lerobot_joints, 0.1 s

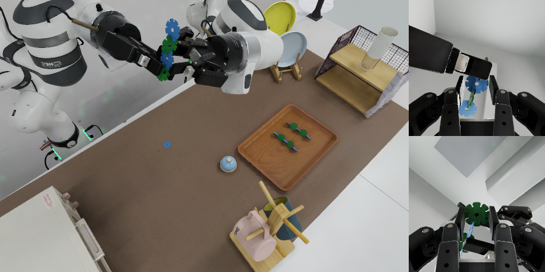R joints 41 -27 -15 -116 -105 154 -128, 563 -204 638, 100 6 6, 0 71 -71, 32. L joints -34 26 -15 -63 -115 128 -86, 567 -189 655, 2 -91 42, 97 -9 -24, 38. Camera 877 -376 957, -42 36 -83, 65 76 -1
{"right_j1.pos": 41.2, "right_j2.pos": -27.1, "right_j3.pos": -14.6, "right_j4.pos": -116.0, "right_j5.pos": -105.1, "right_j6.pos": 154.3, "right_j7.pos": -127.9, "right_grip.pos": 37, "left_j1.pos": -33.8, "left_j2.pos": 26.3, "left_j3.pos": -14.5, "left_j4.pos": -62.8, "left_j5.pos": -114.6, "left_j6.pos": 127.7, "left_j7.pos": -86.5, "left_grip.pos": 44}

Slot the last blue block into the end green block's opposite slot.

{"right_j1.pos": 41.2, "right_j2.pos": -27.1, "right_j3.pos": -14.6, "right_j4.pos": -116.0, "right_j5.pos": -105.1, "right_j6.pos": 154.3, "right_j7.pos": -127.9, "right_grip.pos": 0, "left_j1.pos": -33.8, "left_j2.pos": 26.4, "left_j3.pos": -14.5, "left_j4.pos": -62.7, "left_j5.pos": -114.5, "left_j6.pos": 127.7, "left_j7.pos": -86.6, "left_grip.pos": 54}
